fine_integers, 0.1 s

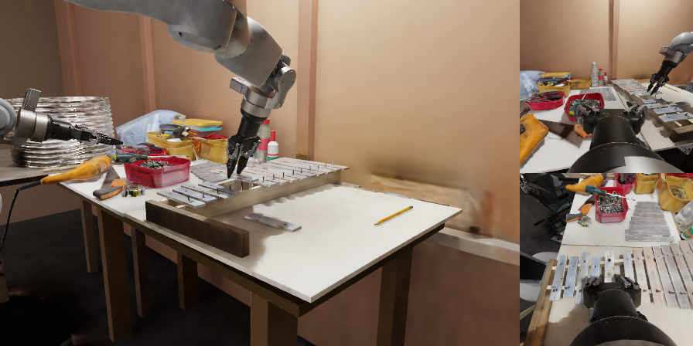R 606 -59 92, -2 43 -90, 100 5 1, 29. L 423 225 169, 95 -13 -27, -13 -99 -1, 102. Camera -57 -851 334, 67 70 -23, 72 -69 0
60650,-5947,9213,-19172,-20208,-4444,2939,42271,22462,16941,24368,-1694,18514,10180

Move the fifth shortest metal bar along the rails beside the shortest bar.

59457,-5758,7470,-19085,-20235,-4412,1538,42271,22462,16941,24368,-1694,18514,10180
